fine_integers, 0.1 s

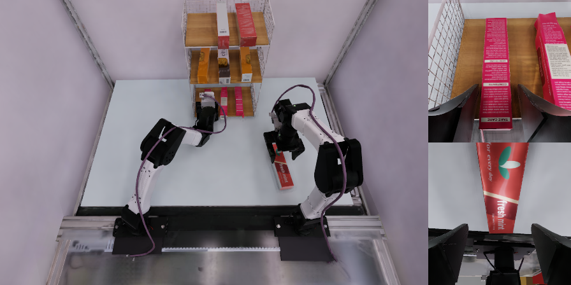R 254 -254 92, -2 -1 -100, 15 -99 0, 83. L 549 53 42, 98 0 -21, 0 -100 0, 51. Camera -173 9 947, 50 1 -86, 0 -100 -2
25404,-25380,9214,31260,2423,-245,8336,54869,5350,4198,-24410,54,-19721,5084

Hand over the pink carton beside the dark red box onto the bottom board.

25403,-25374,9214,31259,2426,-245,8364,54764,5374,3521,-24545,101,-19476,5132
